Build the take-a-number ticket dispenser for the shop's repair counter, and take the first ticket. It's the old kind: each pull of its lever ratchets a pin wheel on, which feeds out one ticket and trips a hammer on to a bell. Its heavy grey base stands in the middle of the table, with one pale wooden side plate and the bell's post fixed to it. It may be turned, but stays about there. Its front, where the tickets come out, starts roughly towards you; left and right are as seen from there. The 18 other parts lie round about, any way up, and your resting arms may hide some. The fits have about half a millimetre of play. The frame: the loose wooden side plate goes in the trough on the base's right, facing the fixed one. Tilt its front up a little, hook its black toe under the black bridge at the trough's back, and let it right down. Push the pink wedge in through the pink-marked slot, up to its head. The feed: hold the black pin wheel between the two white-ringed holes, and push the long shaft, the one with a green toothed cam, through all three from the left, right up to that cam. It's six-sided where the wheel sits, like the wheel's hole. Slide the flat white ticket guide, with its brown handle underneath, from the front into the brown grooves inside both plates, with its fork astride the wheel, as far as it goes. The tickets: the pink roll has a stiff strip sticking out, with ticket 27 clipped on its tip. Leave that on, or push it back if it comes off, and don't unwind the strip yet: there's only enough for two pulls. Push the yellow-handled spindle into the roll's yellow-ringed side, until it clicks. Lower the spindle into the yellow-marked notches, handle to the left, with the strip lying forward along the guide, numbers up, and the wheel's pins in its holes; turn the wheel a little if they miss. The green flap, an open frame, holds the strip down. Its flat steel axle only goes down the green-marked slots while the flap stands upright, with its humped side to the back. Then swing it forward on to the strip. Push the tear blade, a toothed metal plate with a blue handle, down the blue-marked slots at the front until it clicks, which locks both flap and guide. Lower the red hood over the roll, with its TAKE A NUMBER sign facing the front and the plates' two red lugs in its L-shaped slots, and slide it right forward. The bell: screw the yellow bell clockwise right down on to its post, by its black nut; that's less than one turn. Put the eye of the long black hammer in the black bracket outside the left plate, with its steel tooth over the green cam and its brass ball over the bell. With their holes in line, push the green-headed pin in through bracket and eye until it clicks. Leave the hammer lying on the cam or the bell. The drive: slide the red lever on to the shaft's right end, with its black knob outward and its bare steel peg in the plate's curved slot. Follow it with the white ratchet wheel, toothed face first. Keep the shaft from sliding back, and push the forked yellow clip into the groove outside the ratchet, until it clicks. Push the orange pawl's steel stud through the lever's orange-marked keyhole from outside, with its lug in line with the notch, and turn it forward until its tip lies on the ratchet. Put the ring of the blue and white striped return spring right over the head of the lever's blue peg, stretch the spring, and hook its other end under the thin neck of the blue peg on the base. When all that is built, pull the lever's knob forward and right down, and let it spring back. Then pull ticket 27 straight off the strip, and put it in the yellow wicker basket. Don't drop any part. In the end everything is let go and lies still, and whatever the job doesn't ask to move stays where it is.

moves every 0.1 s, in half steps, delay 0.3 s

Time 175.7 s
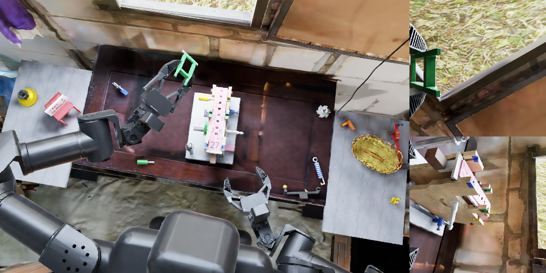C579 R529805283470524592595501531095e612752187 L491747348562490578572546448042e379726269

L567530490447478480490e573534548
L558552472444476487490
L551562461444474495490
L539572441444474505490
